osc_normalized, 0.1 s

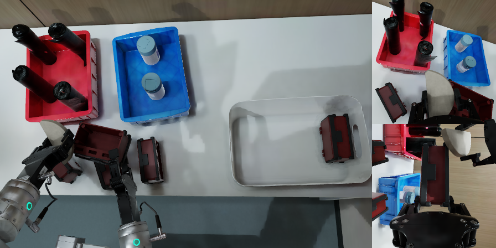R 548 10 196, 94 31 -14, 12 10 99, 46. L 578 125 243, 74 0 -67, 26 -92 30, 45. Camera 459 -194 861, 25 10 -96, 4 -100 -9

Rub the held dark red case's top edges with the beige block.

[0.000, 0.000, 0.000, 0.000, 0.000, 0.000, 1.00, 0.002, -0.014, 0.004, 0.017, -0.017, 0.012, -0.15]
